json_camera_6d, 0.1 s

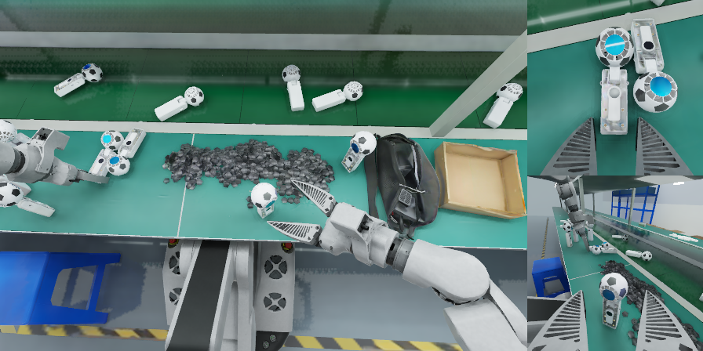R 50 66 613, -75 -28 60, 51 -82 26, 99. L -524 3 819, 11 15 98, 96 25 -14, 70. Camera 766, -3 -39 -92
{"right": {"position": [0.050, 0.066, 0.613], "rotation": [-0.423, -0.502, -0.754, 0.515, -0.818, 0.256], "gripper": 0.099}, "left": {"position": [-0.524, 0.003, 0.819], "rotation": [0.271, -0.956, 0.115, 0.956, 0.254, -0.143], "gripper": 0.070}}

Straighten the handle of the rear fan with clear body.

{"right": {"position": [0.050, 0.066, 0.613], "rotation": [-0.422, -0.502, -0.755, 0.516, -0.818, 0.256], "gripper": 0.100}, "left": {"position": [-0.526, -0.002, 0.822], "rotation": [0.269, -0.957, 0.106, 0.957, 0.253, -0.141], "gripper": 0.029}}
